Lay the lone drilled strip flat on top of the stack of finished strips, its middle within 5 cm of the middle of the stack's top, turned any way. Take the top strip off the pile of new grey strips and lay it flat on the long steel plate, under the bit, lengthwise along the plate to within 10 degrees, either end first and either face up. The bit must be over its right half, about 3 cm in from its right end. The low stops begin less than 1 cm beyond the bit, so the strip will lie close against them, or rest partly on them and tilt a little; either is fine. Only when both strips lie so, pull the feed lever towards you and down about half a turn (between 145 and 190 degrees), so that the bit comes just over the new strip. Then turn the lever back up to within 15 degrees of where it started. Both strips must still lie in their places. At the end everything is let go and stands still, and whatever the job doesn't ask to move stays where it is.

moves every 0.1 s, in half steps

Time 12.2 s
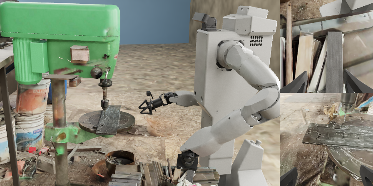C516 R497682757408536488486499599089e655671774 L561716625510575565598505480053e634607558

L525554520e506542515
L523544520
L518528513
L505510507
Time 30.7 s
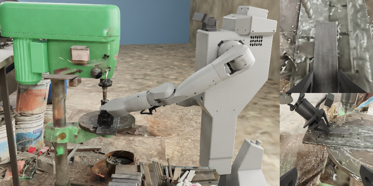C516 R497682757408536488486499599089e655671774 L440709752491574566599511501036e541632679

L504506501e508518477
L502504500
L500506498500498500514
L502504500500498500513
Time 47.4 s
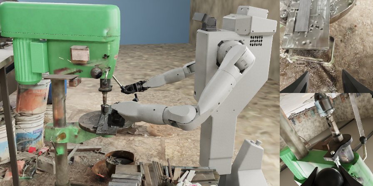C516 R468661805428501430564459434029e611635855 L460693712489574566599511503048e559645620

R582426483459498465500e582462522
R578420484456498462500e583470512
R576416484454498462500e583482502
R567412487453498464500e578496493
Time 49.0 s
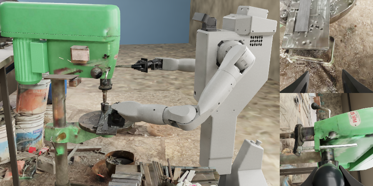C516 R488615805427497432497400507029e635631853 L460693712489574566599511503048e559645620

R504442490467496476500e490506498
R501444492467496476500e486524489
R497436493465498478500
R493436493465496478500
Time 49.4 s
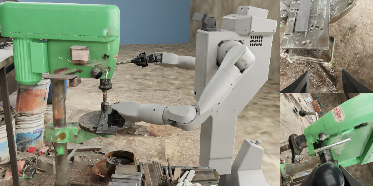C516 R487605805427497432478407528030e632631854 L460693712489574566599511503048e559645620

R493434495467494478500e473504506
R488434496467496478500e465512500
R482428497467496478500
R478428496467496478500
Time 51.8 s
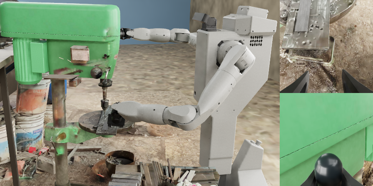C516 R434561811426496433433515573029e580577868 L460693712489574566599511503048e559645620

R478490509498508502500
R490490509497506504500
R492492511499508504500
R490492511499508504500
R492492511499508504500
R492492511499508504500
R492492513499508504500
R490492513499508504500
R490492511499508504500
R492492511499508504500
R492492511499508504500
R492492513499508504500
R490492513499508504500
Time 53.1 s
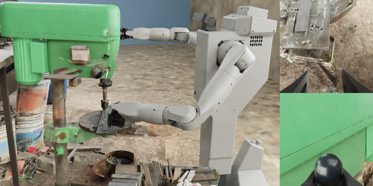C516 R433560811426496433433516572029e579575868 L460693712489574566599511503048e559645620

R490492511499508504529
R492492511499508504529
R497496508500504502520
R500508502
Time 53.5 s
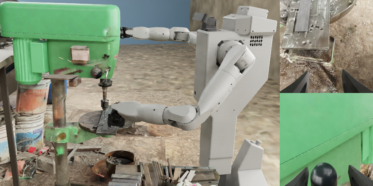C516 R431558813424494435435515575057e579574868 L460693712489574566599511503048e559645620

R500508500
R500506498
R500504500
R513504510
R527504523
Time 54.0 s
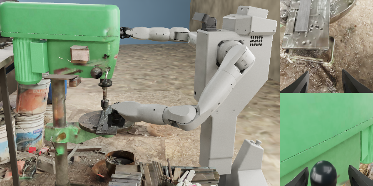C516 R432558813424495435435514575057e580576868 L460693712489574566599511503048e559645620

R542504537498500500508
R537502536496500501508
R543500535496500501505
R534502528
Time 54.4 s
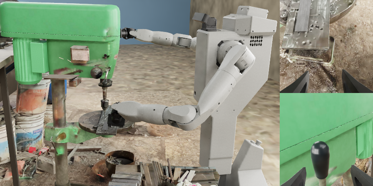C516 R439560820423495436436514575064e586590869 L460693712489574566599511503048e559645620

R547496532498498502505
R557504548498500500505
R553506545496500499505
R537514534
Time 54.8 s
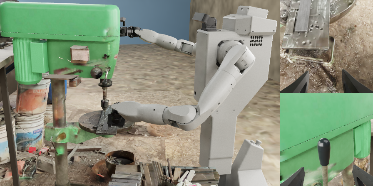C516 R449559829423493436436515575069e591602868 L460693712489574566599511503048e559645620

R516516513
R506504499
R503494496
R503492496
R503494496
R503494496
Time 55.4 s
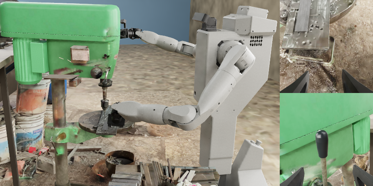C516 R450561830423494436436516575070e593604867 L460693712489574566599511503048e559645620

R503496496
hold
hold
hold
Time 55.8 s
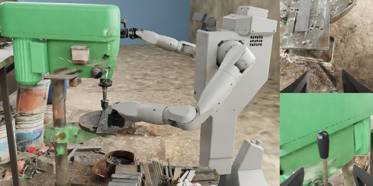C516 R450561829424494436436516575070e593604867 L460693712489574566599511503048e559645620

hold
hold
hold
hold
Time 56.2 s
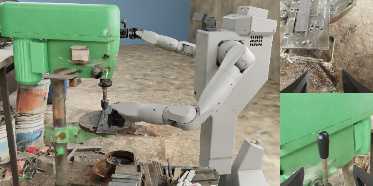C516 R450561829424494436436516575070e593604867 L460693712489574566599511503048e559645620

hold
hold
hold
hold
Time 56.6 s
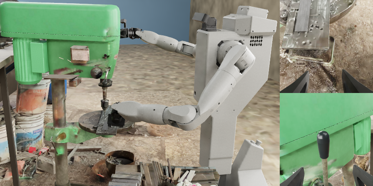C516 R450561829424494436436516575070e593604867 L460693712489574566599511503048e559645620

hold
hold
hold
hold
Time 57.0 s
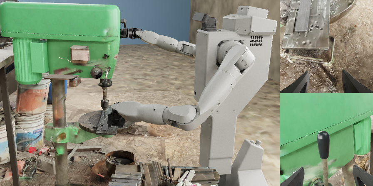C516 R450561829424494436436516575070e593604867 L460693712489574566599511503048e559645620

done
